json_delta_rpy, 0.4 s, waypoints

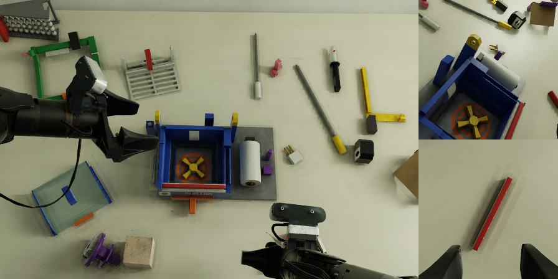R 128 -158 98, 28 -4 -96, -11 -99 0, 42. L 328 96 195, 19 -85 -49, -82 -41 40, 99. Camera 3 2 849, 42 -3 -91, 0 -100 4

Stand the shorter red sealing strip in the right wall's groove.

{"right": {"position": {"x": 2.9, "y": 5.5, "z": -10.4}, "rotation": {"roll": 1.5, "pitch": 7.1, "yaw": -19.3}, "grip": 0.28}, "left": {"position": {"x": 0.6, "y": 0.2, "z": 1.1}, "rotation": {"roll": -0.6, "pitch": -0.3, "yaw": 0.1}, "grip": 1.00}}
